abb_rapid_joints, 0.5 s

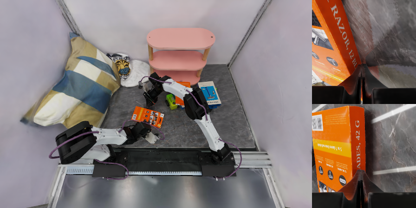R joints 38 144 122 -51 -44 -16, 330 101 42, -27 68 -68, 79 -25 -56, 0. L joints -57 79 19 3 -21 68, 212 138 14, 57 -24 -78, -68 39 -62, 0. Camera -113 17 855, 50 3 -87, 1 -100 -3
T_ROB_R: MoveAbsJ [38.4,144.4,122.0,-50.6,-43.6,-15.9], vmax, fine, tool0;
T_ROB_R: g_MoveTo 0.0;
T_ROB_L: MoveAbsJ [-57.3,79.5,19.4,3.3,-21.2,67.7], vmax, fine, tool0;
T_ROB_L: g_MoveTo 0.0;

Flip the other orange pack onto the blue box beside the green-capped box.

T_ROB_R: MoveAbsJ [44.7,133.0,113.8,-50.6,-40.9,-10.0], vmax, fine, tool0;
T_ROB_L: MoveAbsJ [-60.2,79.1,17.7,5.4,-22.5,65.6], vmax, fine, tool0;
